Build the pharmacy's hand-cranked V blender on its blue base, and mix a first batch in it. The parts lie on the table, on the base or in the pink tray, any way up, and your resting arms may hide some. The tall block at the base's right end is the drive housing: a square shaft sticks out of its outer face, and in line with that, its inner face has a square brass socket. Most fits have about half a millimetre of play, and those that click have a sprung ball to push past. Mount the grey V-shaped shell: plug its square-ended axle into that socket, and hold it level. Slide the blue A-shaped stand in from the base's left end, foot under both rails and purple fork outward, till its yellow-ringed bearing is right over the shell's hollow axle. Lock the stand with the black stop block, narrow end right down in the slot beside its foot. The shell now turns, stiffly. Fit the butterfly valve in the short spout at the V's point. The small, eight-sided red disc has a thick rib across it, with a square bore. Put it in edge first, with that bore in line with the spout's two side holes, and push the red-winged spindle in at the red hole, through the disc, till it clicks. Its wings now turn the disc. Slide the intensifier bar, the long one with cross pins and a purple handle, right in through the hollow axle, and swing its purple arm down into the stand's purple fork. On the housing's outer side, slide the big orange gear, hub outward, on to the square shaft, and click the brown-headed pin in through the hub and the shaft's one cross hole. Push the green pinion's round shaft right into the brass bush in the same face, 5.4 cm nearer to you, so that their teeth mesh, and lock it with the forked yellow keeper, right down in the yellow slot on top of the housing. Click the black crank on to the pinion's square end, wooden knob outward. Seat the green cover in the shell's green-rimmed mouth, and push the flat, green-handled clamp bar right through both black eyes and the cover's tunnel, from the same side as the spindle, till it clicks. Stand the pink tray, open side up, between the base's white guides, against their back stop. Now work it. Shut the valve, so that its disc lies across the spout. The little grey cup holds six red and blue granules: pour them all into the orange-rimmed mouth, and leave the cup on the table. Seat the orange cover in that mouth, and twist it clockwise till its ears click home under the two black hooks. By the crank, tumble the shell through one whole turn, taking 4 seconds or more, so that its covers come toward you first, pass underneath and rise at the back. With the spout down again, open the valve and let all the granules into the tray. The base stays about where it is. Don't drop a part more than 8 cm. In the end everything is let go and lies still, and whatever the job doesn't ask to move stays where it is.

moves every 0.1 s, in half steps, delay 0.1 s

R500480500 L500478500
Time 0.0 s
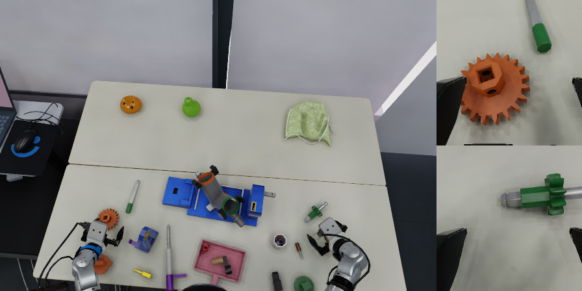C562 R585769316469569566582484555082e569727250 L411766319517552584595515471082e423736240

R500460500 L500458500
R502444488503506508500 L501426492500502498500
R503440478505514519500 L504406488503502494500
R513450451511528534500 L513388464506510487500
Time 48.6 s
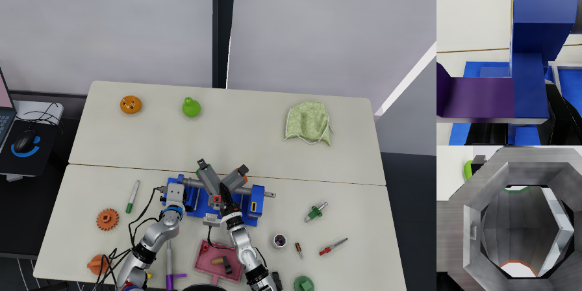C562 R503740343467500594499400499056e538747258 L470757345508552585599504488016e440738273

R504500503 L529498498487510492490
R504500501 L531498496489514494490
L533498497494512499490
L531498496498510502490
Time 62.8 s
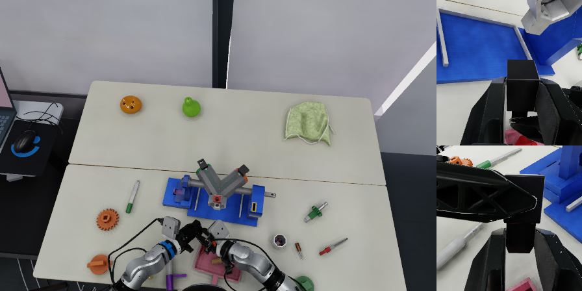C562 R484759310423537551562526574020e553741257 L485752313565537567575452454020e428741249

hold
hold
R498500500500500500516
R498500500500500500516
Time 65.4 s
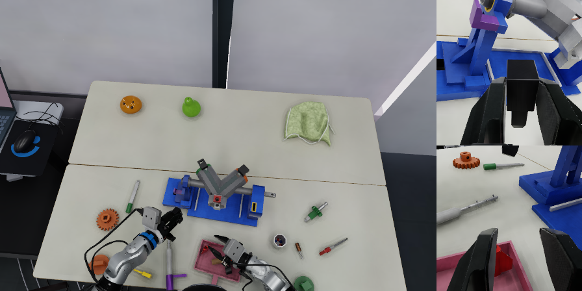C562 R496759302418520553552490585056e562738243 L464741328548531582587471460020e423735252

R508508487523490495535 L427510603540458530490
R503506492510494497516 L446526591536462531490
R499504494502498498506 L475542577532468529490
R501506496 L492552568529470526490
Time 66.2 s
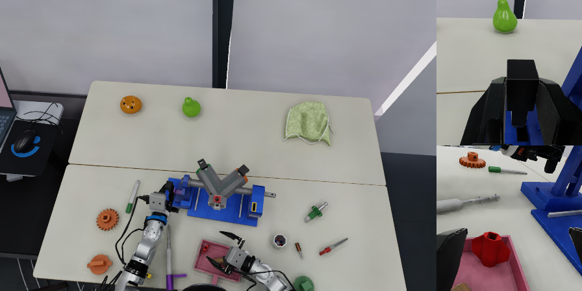C562 R496759301416517551549483586081e562738242 L462754348519513597598499481020e437744260

L514514504503498507490
L508504503
L502496502
L502496502
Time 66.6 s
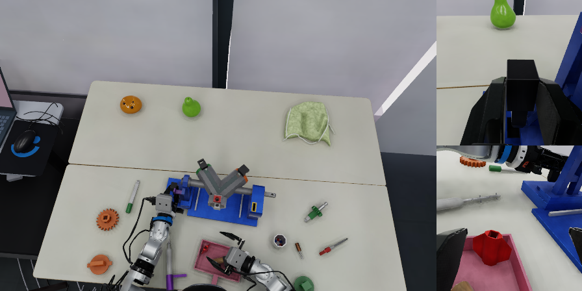C562 R497760301416517551549483586081e562738242 L464757348518513598598501482020e439745261

L502494502
L502494502
L502496502
hold
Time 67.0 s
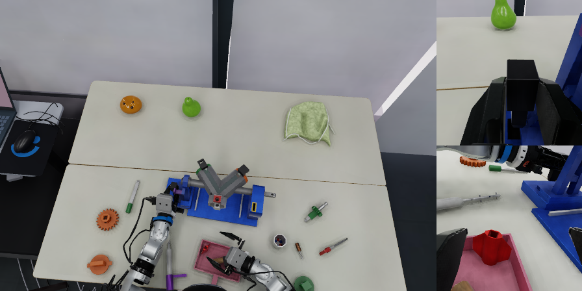C562 R497760301416517551549483586081e562738242 L464756348518512598598502482020e439745261

hold
hold
hold
L498502502
L496502501500498498490
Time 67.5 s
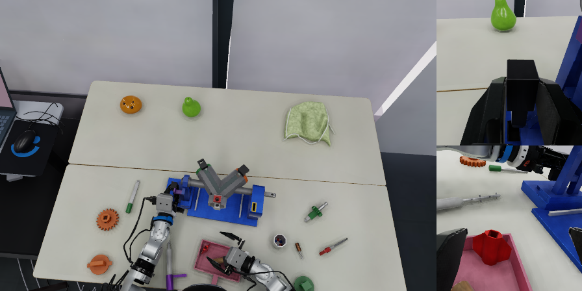C562 R497760301416517551549483586081e562738242 L464756349518512598598502482020e440745261

L496508501
L498512502
L498512502
L500510500
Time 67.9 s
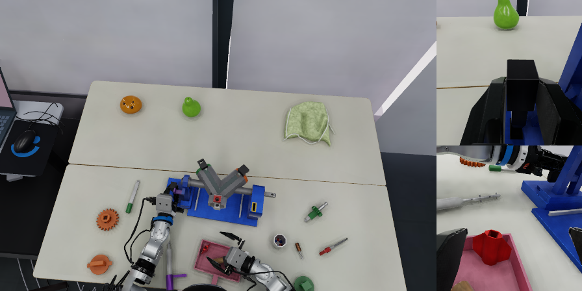C562 R497760301416517551549483586081e562738242 L463758349516512598599501484020e440746261

L502510500
L502512500
L502514500
L500514498
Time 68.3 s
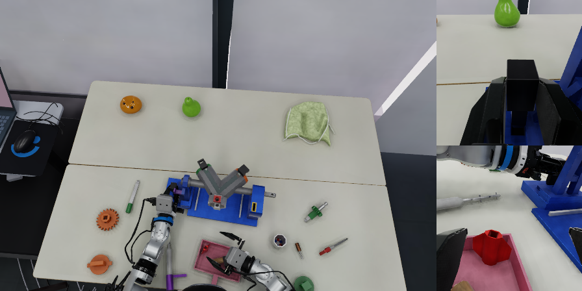C562 R497760301416517551549483586081e562738242 L463760349516512598599501484020e441746261

L500516498
L502512498
L503516496
L501516496498502502490
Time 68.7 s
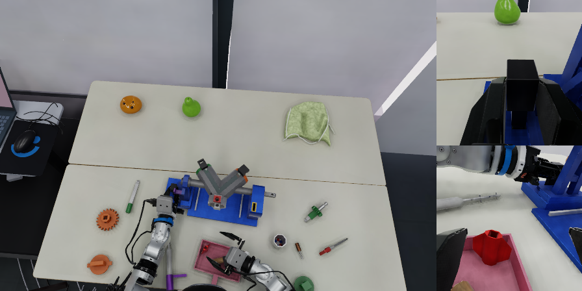C562 R497760301416517551549483586081e562738242 L463762349516511598599501484020e442747261

L500514498
L500518498
L498520498
L499520496
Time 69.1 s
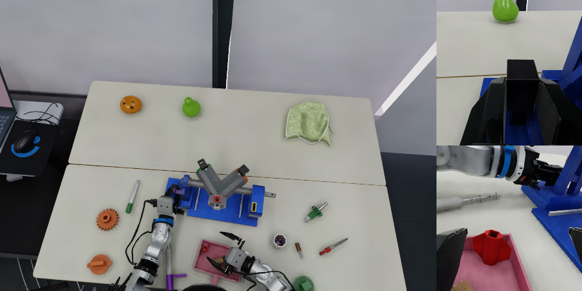C562 R497760301416517551549483586081e562738242 L463763349517511598599501483020e443747261

L499520496
L500520498
L500522498
L499520496496500501490
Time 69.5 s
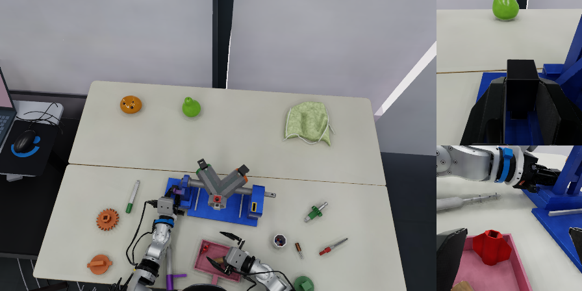C562 R497760301416517551549483586081e562738242 L463765349517511598599501483020e443747262

L499518494494500501490
L499520494492500501490
L499522492492500503490
L499522492492500503490
